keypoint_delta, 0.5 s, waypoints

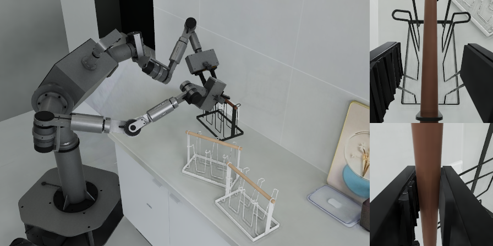R 185 998 1654, 61 55 57, -49 83 -27, 14. L 125 976 1753, 35 72 -60, -88 3 -48, 47. Camera 1213, 0 56 83, 100 0 0

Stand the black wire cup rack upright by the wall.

R500500500493512496506489504 L507522489514500509483500491
